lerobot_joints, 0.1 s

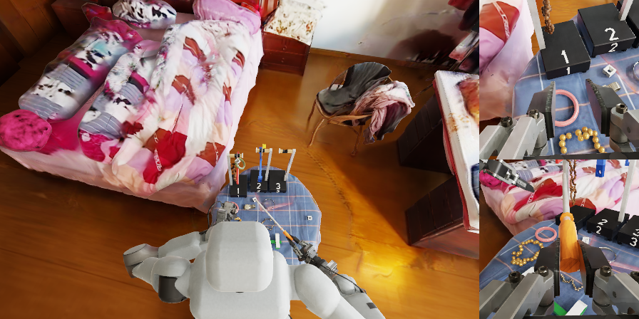R joints 31 -44 -120 124 41 31 -28, 230 -224 233, 73 63 -25, 64 -76 -5, 18. L joints 40 -48 34 -135 -75 25 -75, 407 58 196, 74 -15 -65, -19 -98 0, 28. Camera -100 -13 1442, 53 2 -84, 2 -100 -1
{"right_j1.pos": 30.9, "right_j2.pos": -43.7, "right_j3.pos": -119.9, "right_j4.pos": 124.5, "right_j5.pos": 41.5, "right_j6.pos": 31.2, "right_j7.pos": -28.2, "right_grip.pos": 18, "left_j1.pos": 40.4, "left_j2.pos": -48.4, "left_j3.pos": 34.4, "left_j4.pos": -134.7, "left_j5.pos": -75.1, "left_j6.pos": 25.3, "left_j7.pos": -75.4, "left_grip.pos": 27}

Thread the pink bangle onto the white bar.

{"right_j1.pos": 30.9, "right_j2.pos": -43.7, "right_j3.pos": -119.9, "right_j4.pos": 124.5, "right_j5.pos": 41.5, "right_j6.pos": 31.2, "right_j7.pos": -28.3, "right_grip.pos": 0, "left_j1.pos": 40.2, "left_j2.pos": -46.7, "left_j3.pos": 33.3, "left_j4.pos": -132.7, "left_j5.pos": -79.9, "left_j6.pos": 27.1, "left_j7.pos": -72.6, "left_grip.pos": 28}
